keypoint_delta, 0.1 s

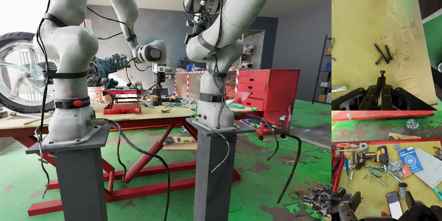R 190 -150 1108, -12 89 44, 98 2 22, 90. L -44 158 1018, -2 100 1, -5 0 -100, 5. Camera 233, 0 22 98, 100 0 0

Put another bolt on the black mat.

L502499501506500503505500494
